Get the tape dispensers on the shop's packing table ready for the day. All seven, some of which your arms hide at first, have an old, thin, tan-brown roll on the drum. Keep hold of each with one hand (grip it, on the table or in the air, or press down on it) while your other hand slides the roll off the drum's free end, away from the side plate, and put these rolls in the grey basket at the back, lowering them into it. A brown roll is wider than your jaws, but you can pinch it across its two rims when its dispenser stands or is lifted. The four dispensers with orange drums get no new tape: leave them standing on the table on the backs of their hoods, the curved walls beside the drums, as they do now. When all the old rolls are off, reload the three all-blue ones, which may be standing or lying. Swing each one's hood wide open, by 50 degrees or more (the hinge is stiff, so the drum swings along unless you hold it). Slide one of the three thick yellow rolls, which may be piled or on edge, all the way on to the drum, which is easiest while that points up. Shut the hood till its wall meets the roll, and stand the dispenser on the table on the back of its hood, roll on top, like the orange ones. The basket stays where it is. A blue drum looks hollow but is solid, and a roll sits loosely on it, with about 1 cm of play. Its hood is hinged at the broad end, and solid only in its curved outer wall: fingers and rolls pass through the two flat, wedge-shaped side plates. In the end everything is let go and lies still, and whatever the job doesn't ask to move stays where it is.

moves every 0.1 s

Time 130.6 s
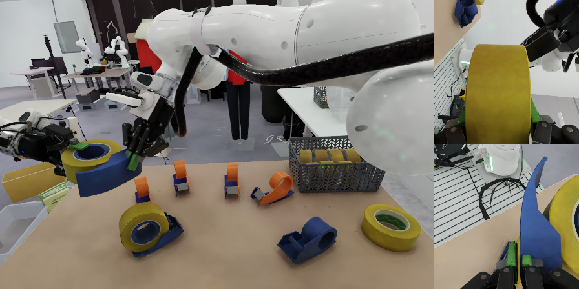C526 R444575370452572451416478550004e558528315 L417573378595518475518402497054e380509293

R497501497498509500496 L502500493502492500490
R497500498498508500496 L502500494501492499490
R496501498499508500496 L502500494501493499490
R497500498499506500496 L502499496501495500490
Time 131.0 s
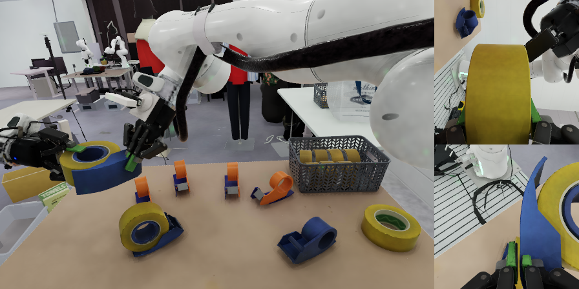C526 R443575370446572455422479560004e560525311 L418573375597518485517402497054e382508285

R498500498499504501496 L502499496501496501490
R498500499 L501499498
hold
hold
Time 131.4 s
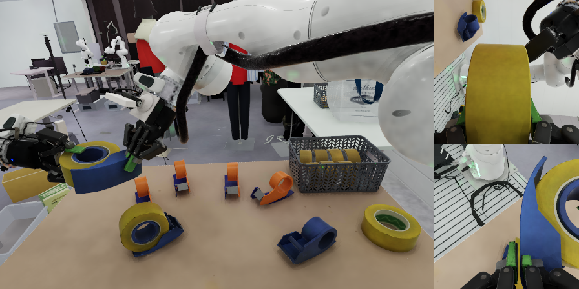C526 R443575370445571456424479562004e561524310 L418573375598518488518402497054e383508282

hold
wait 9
R499500499500500500514
R499500499500500500507
R499500499500500500506
